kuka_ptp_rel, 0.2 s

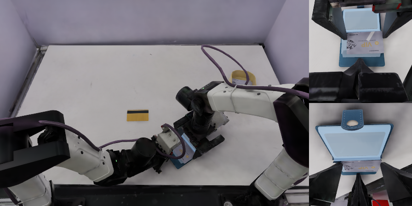R joints 35 96 55 -51 0 93, 194 -125 22, -3 -2 -100, -84 -53 3, 84. L joints -70 101 28 46 -11 -6, 165 -61 22, 48 -76 -44, -84 -54 0, 0. Camera -123 2 705, 59 -2 -80, -3 -100 0

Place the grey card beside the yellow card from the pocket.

R: PTP_REL {A1 -4.39, A2 2.58, A3 5.21, A4 -2.99, A5 0.38, A6 -9.34}
R: GRIP(77.3)
L: PTP_REL {A1 0.07, A2 -0.01, A3 0.01, A4 -0.02, A5 0.10, A6 -0.03}
